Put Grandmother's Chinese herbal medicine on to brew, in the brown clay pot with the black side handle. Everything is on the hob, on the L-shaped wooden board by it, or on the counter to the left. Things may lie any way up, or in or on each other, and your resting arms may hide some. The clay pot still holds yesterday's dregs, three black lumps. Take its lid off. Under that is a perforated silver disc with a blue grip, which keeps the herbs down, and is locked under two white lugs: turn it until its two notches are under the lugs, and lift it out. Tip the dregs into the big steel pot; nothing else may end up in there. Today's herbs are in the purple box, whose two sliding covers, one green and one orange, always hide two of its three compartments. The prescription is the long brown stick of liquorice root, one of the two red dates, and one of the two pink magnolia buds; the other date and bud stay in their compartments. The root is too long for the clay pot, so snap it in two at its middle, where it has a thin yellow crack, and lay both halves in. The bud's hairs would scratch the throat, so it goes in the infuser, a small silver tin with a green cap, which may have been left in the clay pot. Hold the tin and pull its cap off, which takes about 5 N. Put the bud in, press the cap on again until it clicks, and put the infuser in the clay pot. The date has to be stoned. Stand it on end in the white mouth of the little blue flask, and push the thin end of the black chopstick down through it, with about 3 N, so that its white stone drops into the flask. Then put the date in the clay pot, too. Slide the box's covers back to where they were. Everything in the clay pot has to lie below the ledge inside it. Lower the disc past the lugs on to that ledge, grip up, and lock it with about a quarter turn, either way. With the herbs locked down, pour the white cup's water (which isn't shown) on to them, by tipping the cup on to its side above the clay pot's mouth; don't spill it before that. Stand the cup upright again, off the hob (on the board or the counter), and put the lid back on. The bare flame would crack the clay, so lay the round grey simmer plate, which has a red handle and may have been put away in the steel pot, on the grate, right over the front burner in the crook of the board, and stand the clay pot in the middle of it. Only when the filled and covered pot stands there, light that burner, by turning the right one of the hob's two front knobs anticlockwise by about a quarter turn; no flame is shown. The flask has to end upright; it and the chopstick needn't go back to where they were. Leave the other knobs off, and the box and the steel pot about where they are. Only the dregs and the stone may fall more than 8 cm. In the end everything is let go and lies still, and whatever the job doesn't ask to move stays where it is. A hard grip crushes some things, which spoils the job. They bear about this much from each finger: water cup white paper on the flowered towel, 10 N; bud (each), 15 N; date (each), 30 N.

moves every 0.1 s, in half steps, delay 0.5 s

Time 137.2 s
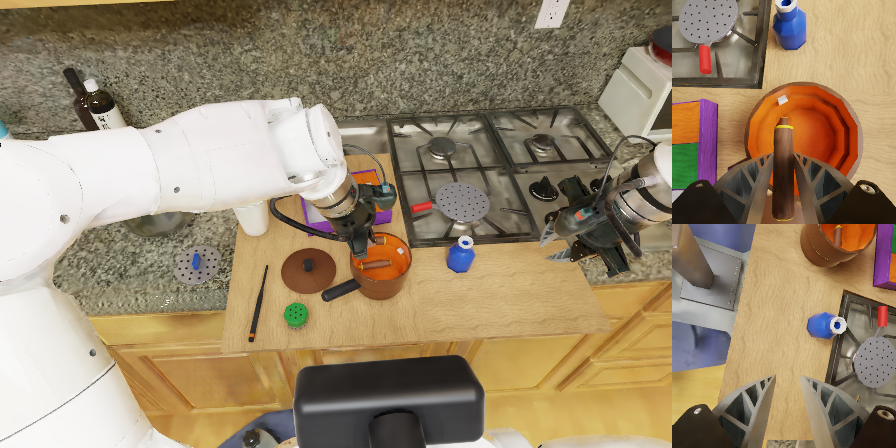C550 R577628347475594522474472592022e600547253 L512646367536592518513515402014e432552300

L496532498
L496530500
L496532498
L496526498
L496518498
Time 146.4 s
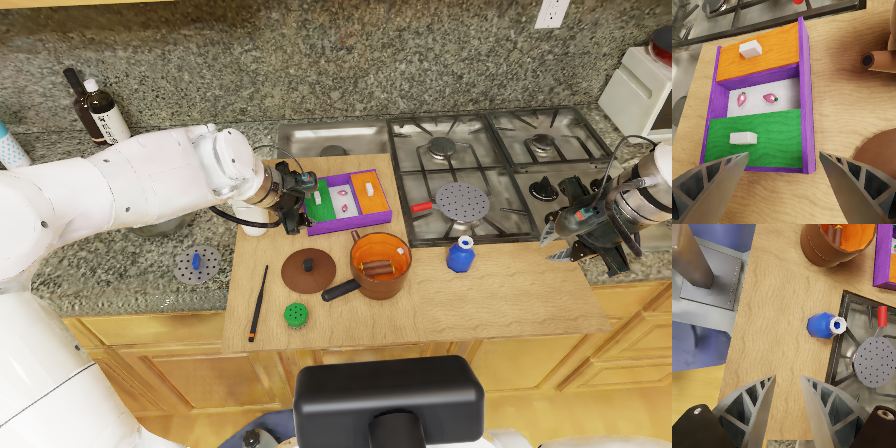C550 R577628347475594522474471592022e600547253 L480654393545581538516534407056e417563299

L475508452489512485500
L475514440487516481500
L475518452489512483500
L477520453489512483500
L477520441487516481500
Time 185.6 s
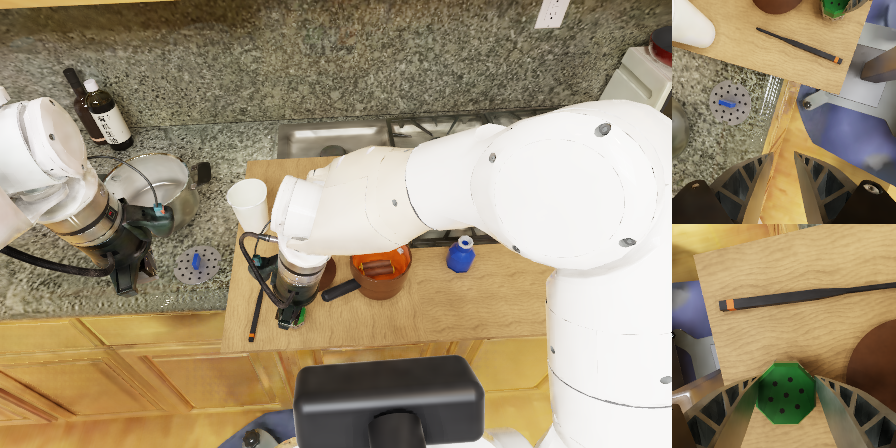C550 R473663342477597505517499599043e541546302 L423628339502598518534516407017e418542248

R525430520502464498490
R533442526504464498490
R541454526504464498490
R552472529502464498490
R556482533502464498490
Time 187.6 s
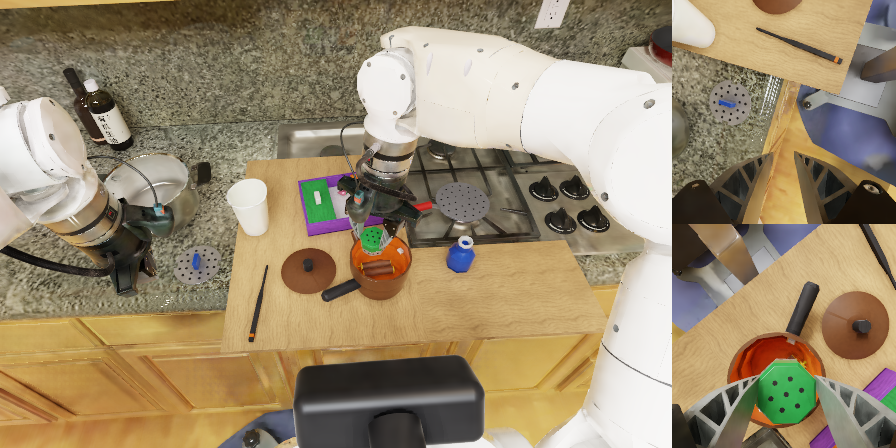C550 R510638361490599490418497557043e560547305 L423628339502598518534516407017e418542248

R508504506502494500490
R508506504500494500490
R510506505500494500490
R510504505500494500490
R506502502
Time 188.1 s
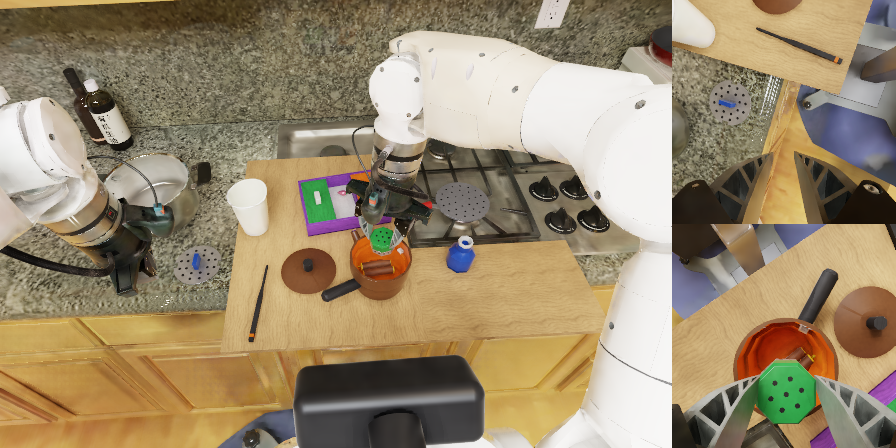C550 R514640364492599490413498548043e560547306 L423628339502598518534516407017e418542248

Re492496496
Re492496496
R498496502
R496496500
R496498500
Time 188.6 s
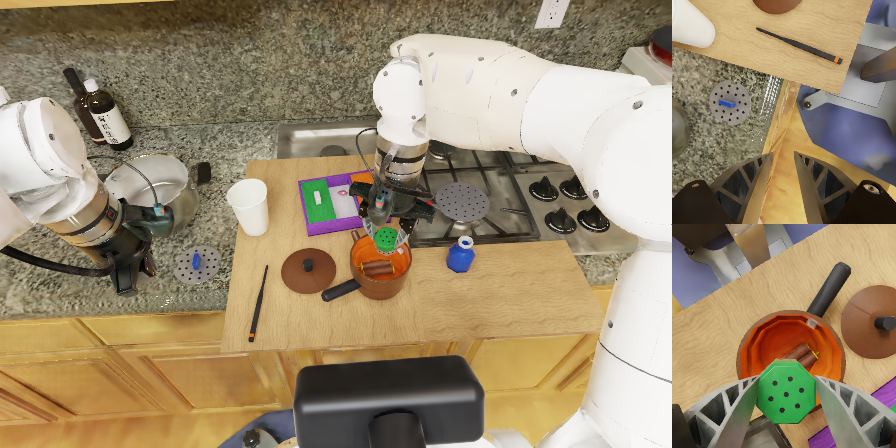C550 R516642364493599489410499544043e561548306 L423628339502598518534516407017e418542248

hold
hold
hold
hold
R489512479
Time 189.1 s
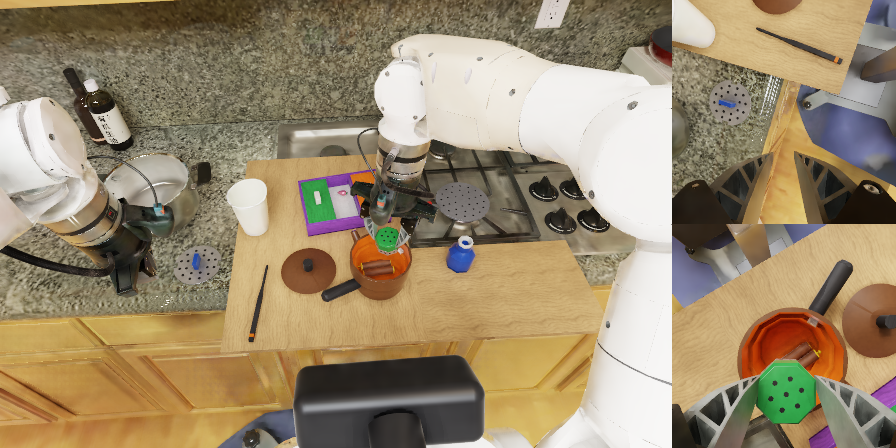C550 R517642364493599489410499544043e560547306 L423628339502598518534516407017e418542248

R478526459502500500490
R484540465
R493546478
R501554490
R502556496
R504538498
R504532498
R502532500
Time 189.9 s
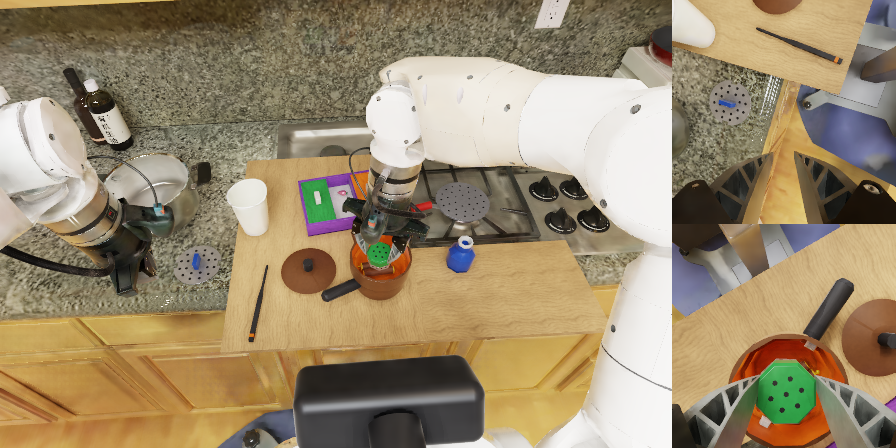C550 R513647359492599491410497544043e559546304 L423628339502598518534516407017e418542248

R502532498
R502526498
R504518498
R504514498
R502514500
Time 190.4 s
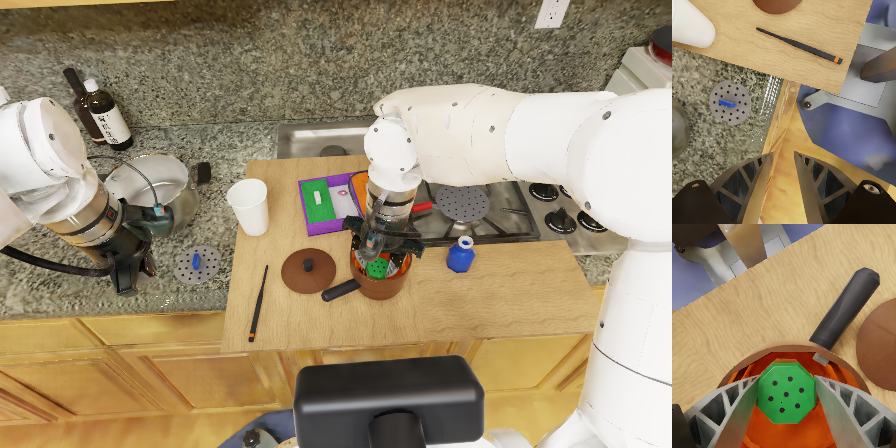C550 R513658358492599491410497544043e558548307 L423628339502598518534516407017e418542248

R502516500
R502516500
R504516500
R504512500
R502508498
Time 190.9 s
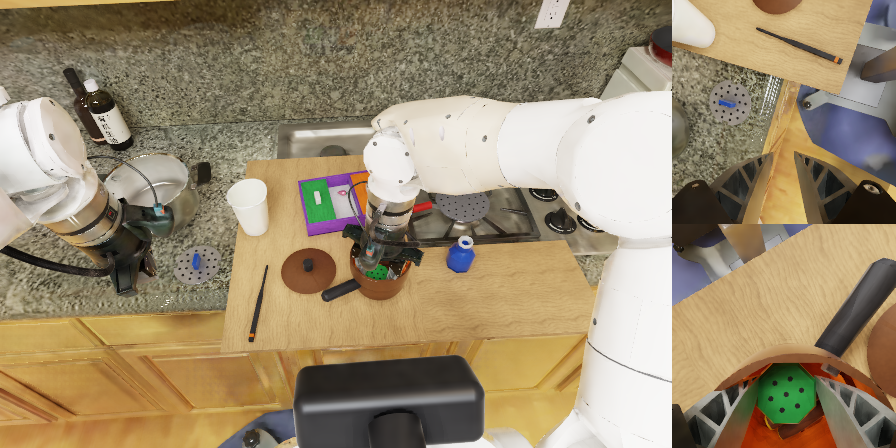C550 R513662358492599490410497544043e558550308 L423628339502598518534516407017e418542248

R502504500
R502502500500500500514
R502502500500500500507
R502502500500500500505
hold
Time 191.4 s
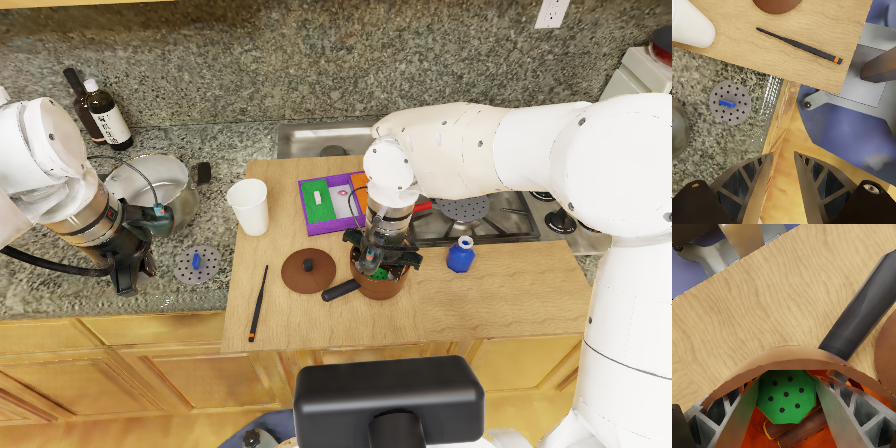C550 R513665358492599490410497544043e557551309 L423628339502598518534516407017e418542248

hold
hold
hold
hold
hold
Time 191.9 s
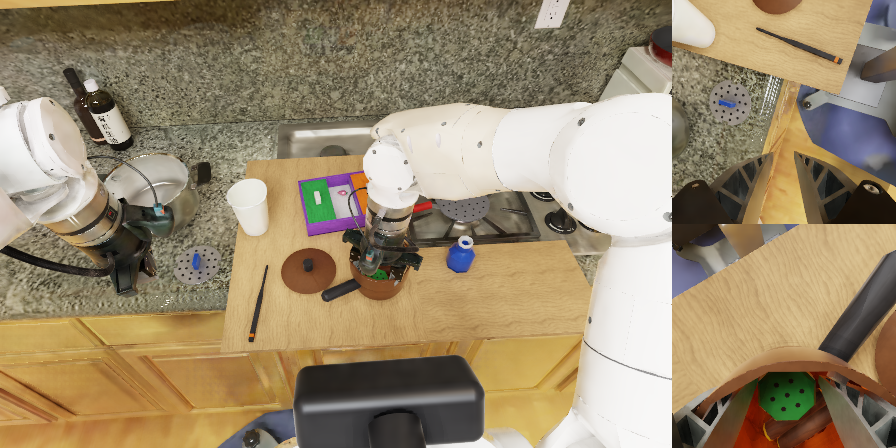C550 R513665358492599490410497544050e557550309 L423628339502598518534516407017e418542248

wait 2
R502468500
R502434500
R497422518504504500500
R496430530508510502500
R499452550510520505460
R500466566512526507460
R501484544508518504465
R501490544508518504485
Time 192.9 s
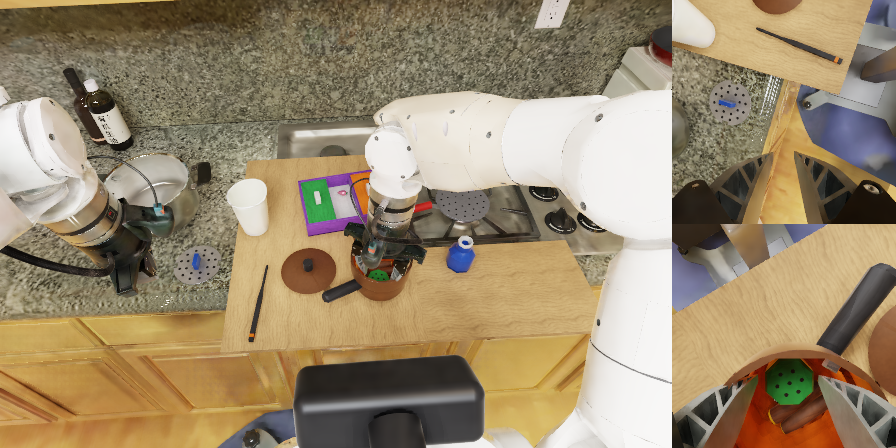C550 R513656358493599490411498545050e559548307 L423628339502598518534516407017e418542248

R500488562510526505500
R501488554510522505500
R499492552510520505500
R500492564510526505500
R501494552508522504500
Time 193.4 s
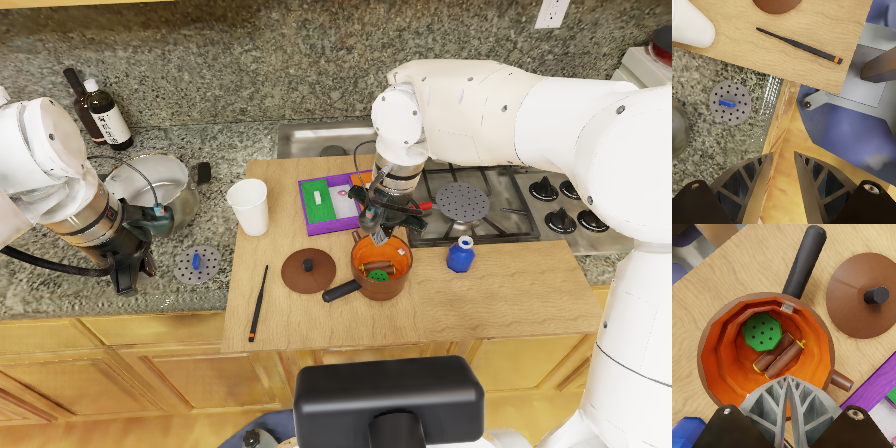C550 R514649370489599499419491558001e559547306 L423628339502598518534516407017e418542248

R499498552510522505500e499516516
R500502564512526505500
R499502552508520504500
R499506550508520504500
R498510564512526507500
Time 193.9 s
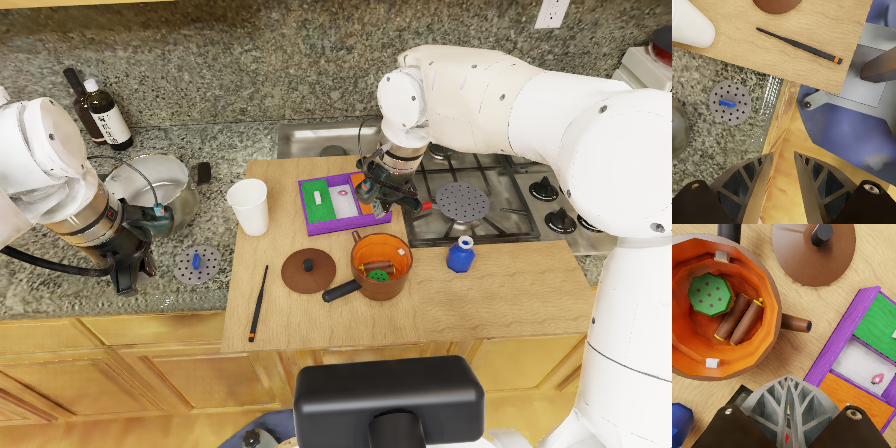C550 R515647385486598511434482573000e558550309 L423628339502598518534516407017e418542248

R499510550510520505500
R499512548508520504500
R499512554510522505500
R499514550508520502500
R494508526504510502500
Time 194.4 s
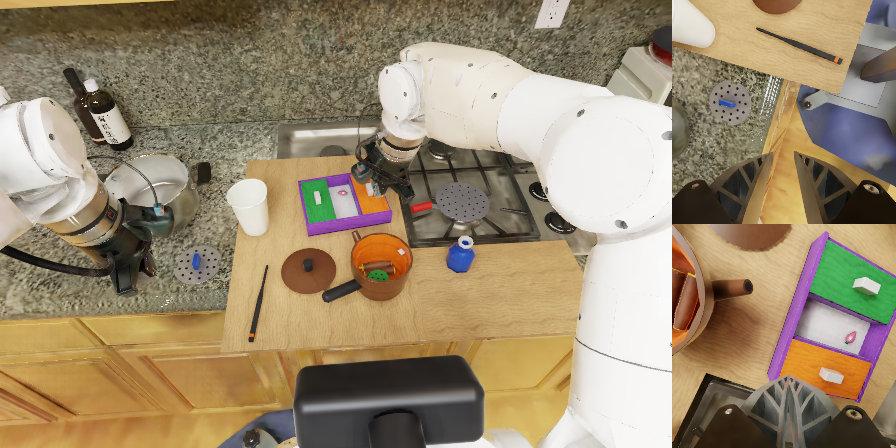C550 R516647399485596523452473584000e556554313 L423628339502598518534516407017e418542248

R495504522504508502500
R498504526504512502500
R498506526504510502500
R497504520504508502500
R497502516504508502500
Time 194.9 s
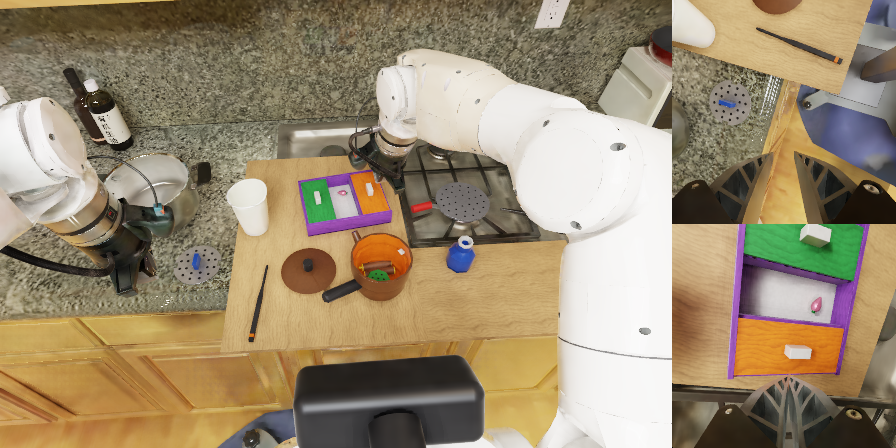C550 R516651412488594533469465588000e553560318 L423628339502598518534516407017e418542248

R495502514502506502500
R495502514502504502500
R497502512502504502500
R497502512502506502500
R495502510
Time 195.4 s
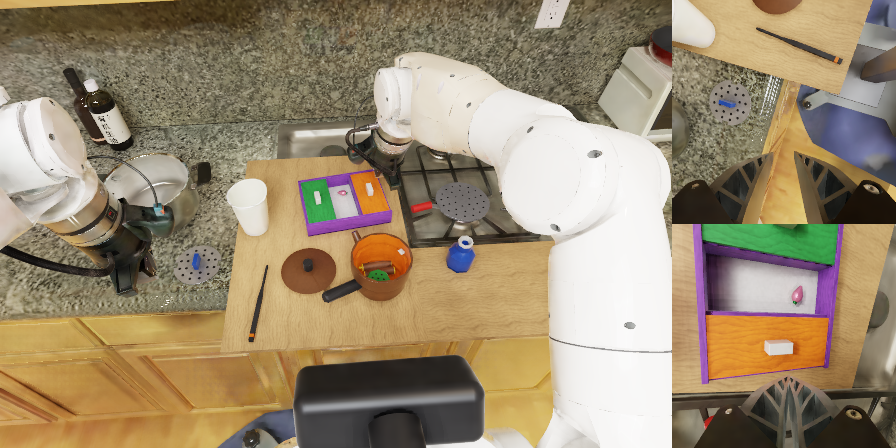C550 R517652418489592537478461589000e552564320 L423628339502598518534516407017e418542248

R494500504
R496498500
R496498500
R496498500
R496498500
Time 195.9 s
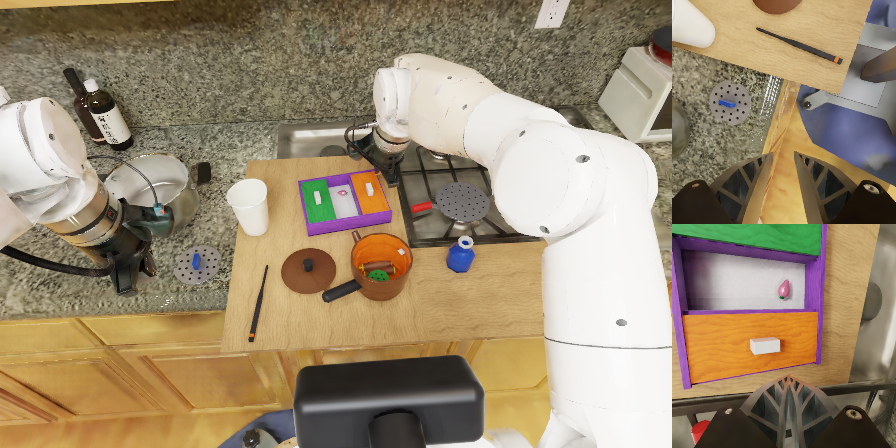C550 R517652421490592539482460590000e551565321 L423628339502598518534516407017e418542248

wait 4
R496526496
R492552492502498500500
R489558487
R489546489
R466524492
R451514487
R458504492
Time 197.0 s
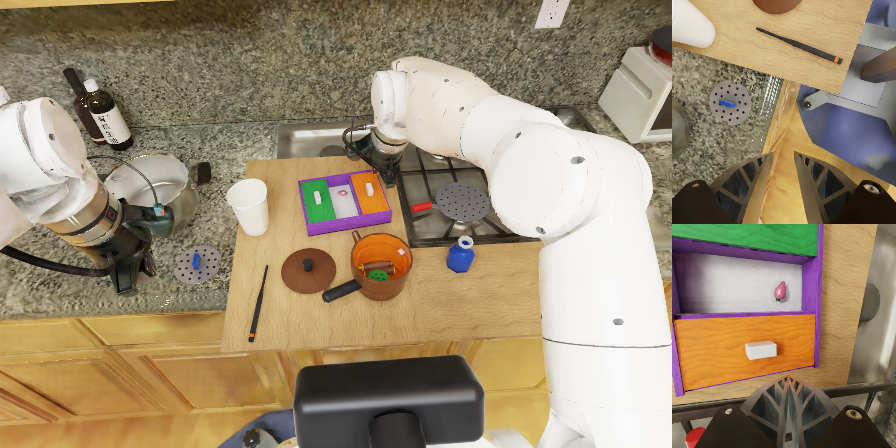C550 R516655421489591540482459589000e550566321 L423628339502598518534516407017e418542248

R466504494
R468502494
R466502492
R474502492
R478502495
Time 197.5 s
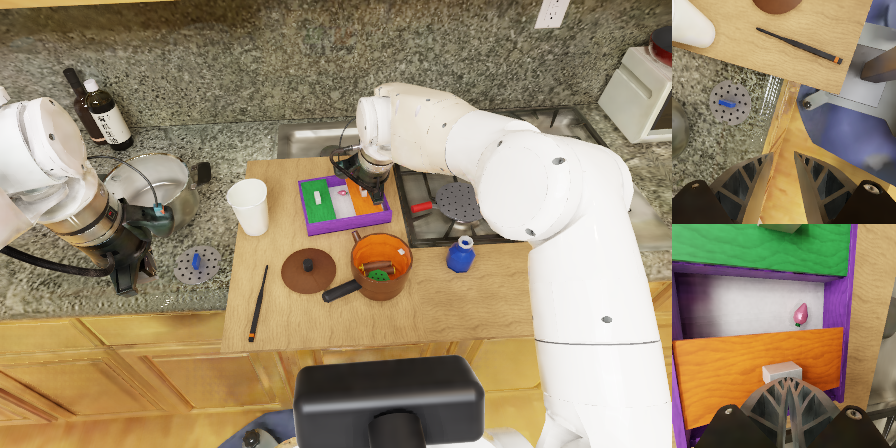C550 R509663419489591540482459589000e548569322 L423628339502598518534516407017e418542248

R482502495
R484502495
R484502495
R482502497
R484502497
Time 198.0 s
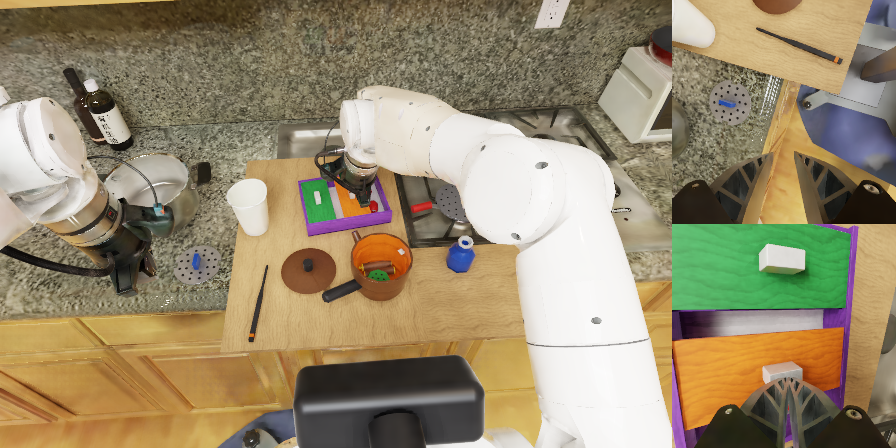C550 R503663417489591540482459589000e544569322 L423628339502598518534516407017e418542248

R490502497
R494502496
R496502498
hold
hold
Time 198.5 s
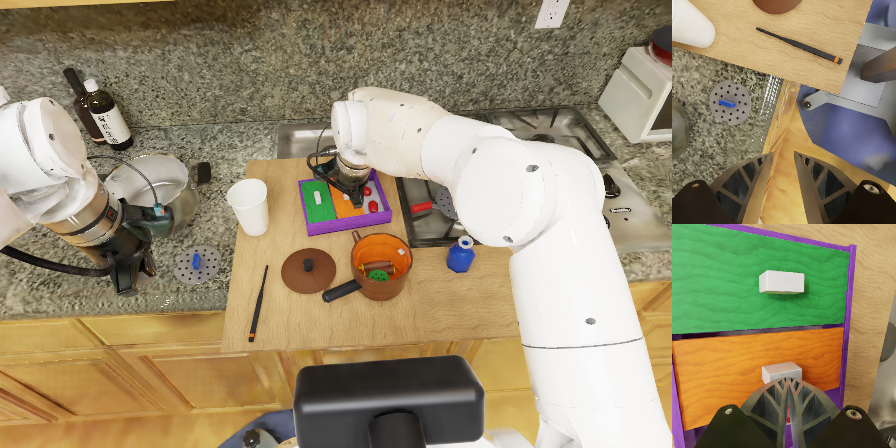C550 R500663417489591540482459589000e543570322 L423628339502598518534516407017e418542248

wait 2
R504478500500496498500
R510454501500492496500
R514460507503480490526
R517482511505470486526
R518498507505468484518
R516498505505466482500
R514500503505466482500
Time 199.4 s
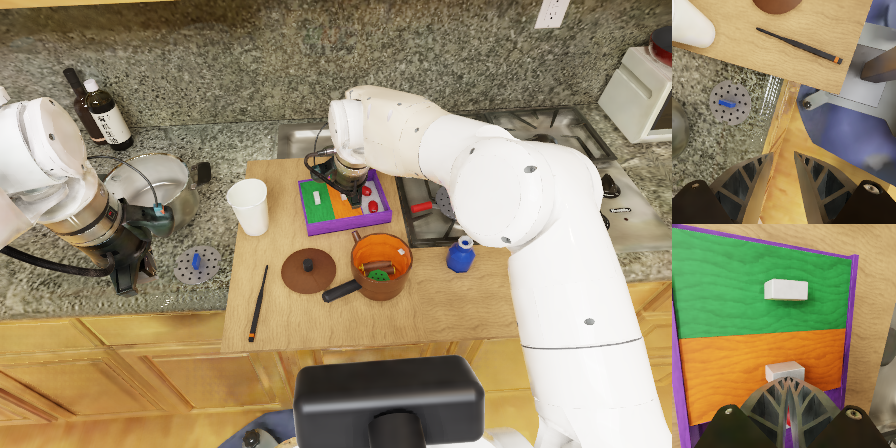C550 R499661416489592539479460589000e542569322 L423628339502598518534516407017e418542248

R514500503505466484500
R514498505505466484500
R516498507507468482500
R514498507507468482500
R510500503505466484500
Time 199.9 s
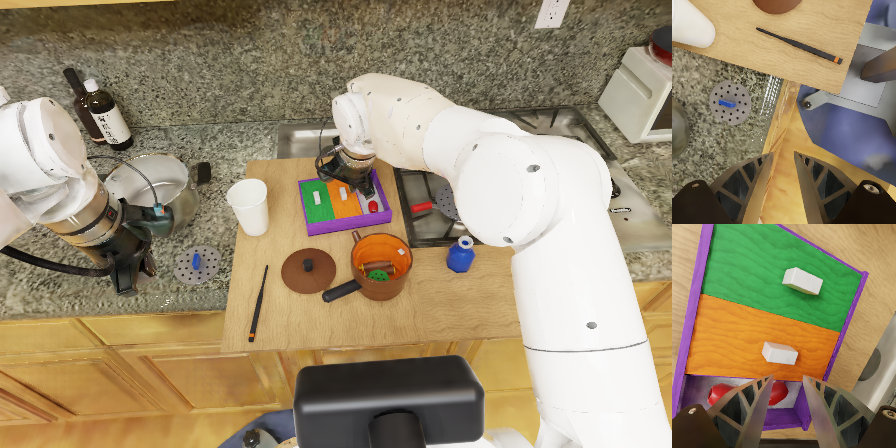C550 R501658417489592539447462576026e542567320 L423628339502598518534516407017e418542248

R512498505505466484500
R514498505505466484500
R514498505505466484500
R514498505505466484500
R512498505505466482500
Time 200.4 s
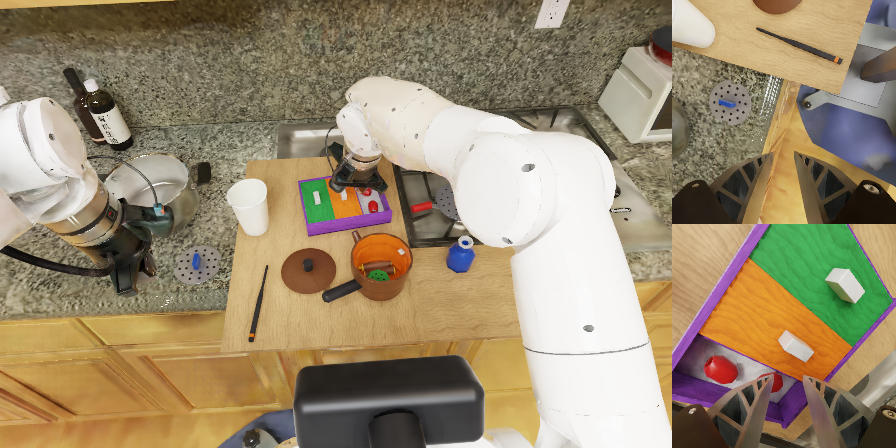C550 R503658417490591539423468556026e542565320 L423628339502598518534516407017e418542248

R512500505505466482500
R510500505505466484500e508498500
R512500505505466484500e510498501
R514500503505468486500
R516502503505468484500
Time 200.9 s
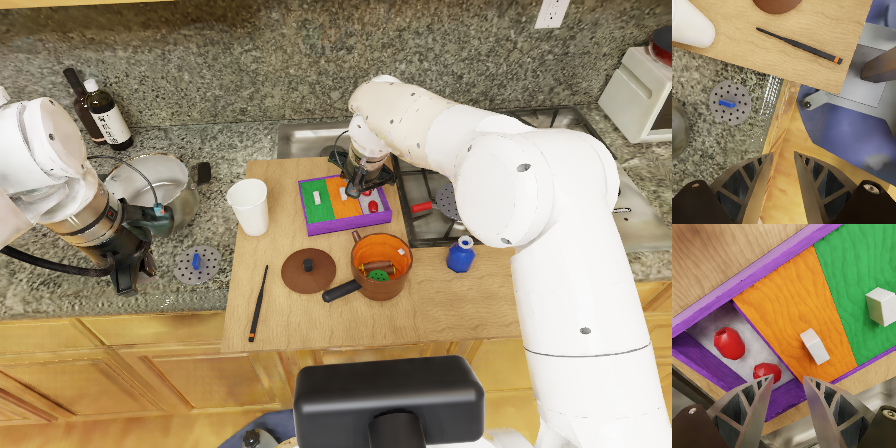C550 R505658418490591539406478526026e541564319 L423628339502598518534516407017e418542248

R516498505503466484500
R514498505503466484500
R514498507505468484500
R514500503505466484500
R516502503505466484500
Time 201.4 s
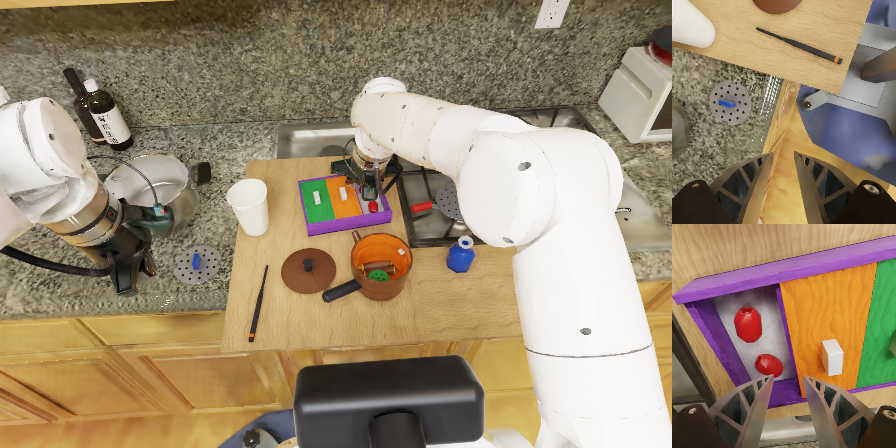C550 R507659418490591540400492494026e542564319 L423628339502598518534516407017e418542248

R516500505505468484500
R514498503503466484500
R514498503503466484500
R512498507504482492500
R508498504
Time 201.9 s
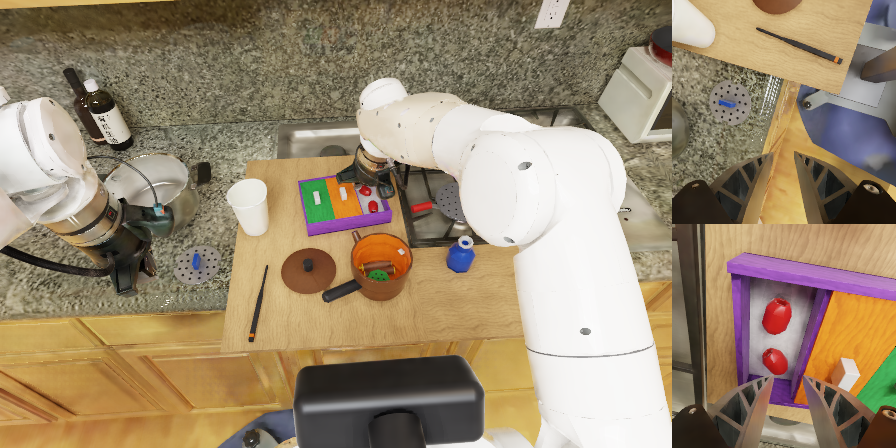C550 R509659419491591540409509459026e542564319 L423628339502598518534516407017e418542248

R508498500
R508496502
R506498502
R506498502
R504498502
